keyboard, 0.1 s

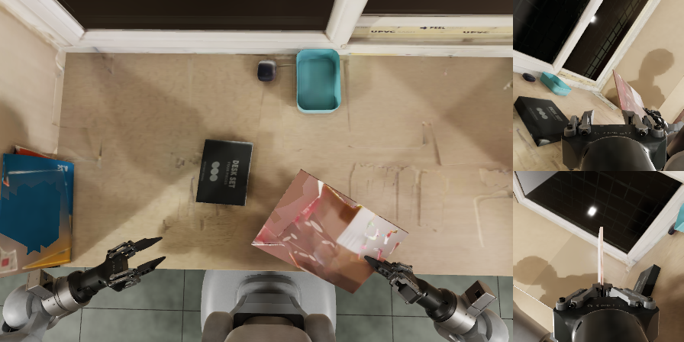R 209 707 -95, -83 -15 54, 16 86 48, 4. L -236 713 -80, 90 1 43, 36 -57 -74, 50. Camera 905, -3 99 12, 100 4 0

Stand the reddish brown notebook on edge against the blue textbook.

R> a10 r9 w5 i2 q3 l1 x4 L> d13 r8 w4 e3 l1
